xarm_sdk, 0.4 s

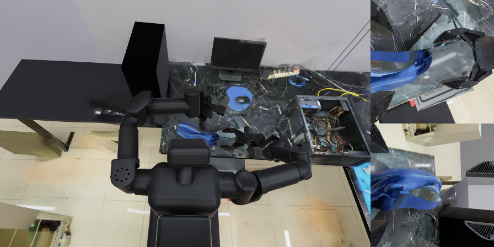R 381 -202 83, 15 93 -34, 99 -16 0, 102. L 408 -117 189, -9 -25 -96, -93 36 -1, 90. Camera -174 -4 1212, 50 2 -87, 6 -100 1
right.set_servo_cartesian([380.5, -202.2, 83.1, 179.4, -69.9, 81.4])
right.set_gripper_position(801)
left.set_servo_cartesian([408.5, -116.5, 188.6, -179.7, -15.5, -111.2])
left.set_gripper_position(709)

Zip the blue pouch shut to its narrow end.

right.set_servo_cartesian([379.6, -202.8, 83.0, 179.7, -69.9, 81.1])
left.set_servo_cartesian([412.8, -107.1, 199.5, -179.8, -15.2, -110.9])
left.set_gripper_position(706)
